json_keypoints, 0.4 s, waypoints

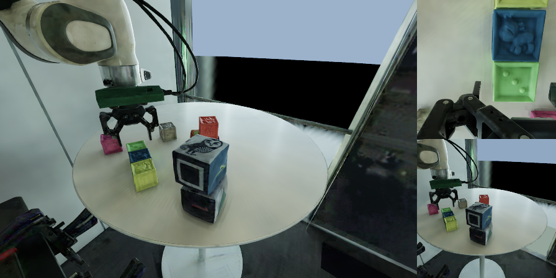R 463 58 68, 0 1 -100, -90 44 0, 80. Camera 237 -361 324, 72 48 -49, 57 -82 3
{"arm": {"points": [463.1, 56.7, 187.6, 508.1, 35.7, 67.6, 418.7, 79.6, 67.7]}}

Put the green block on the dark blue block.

{"arm": {"points": [461.4, 55.1, 151.0, 506.0, 33.9, 30.9, 416.6, 77.7, 31.2]}}
